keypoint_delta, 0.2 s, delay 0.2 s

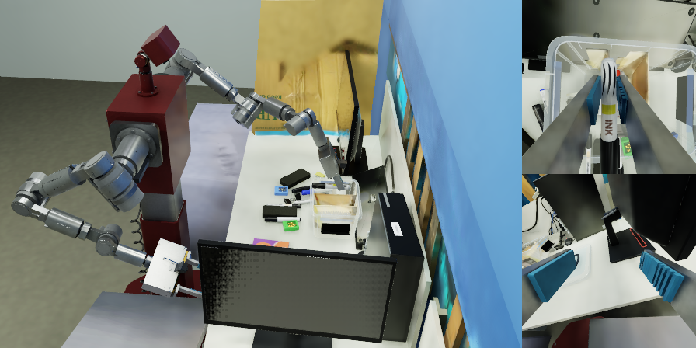R -159 1151 1136, 93 36 -9, -22 32 -92, 74. L 287 1165 1634, 41 91 -8, -4 -8 -100, 17. Camera 1314, 0 56 83, 100 0 0

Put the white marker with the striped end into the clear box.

R500500500500500500500500500 L500495458514494510515491477
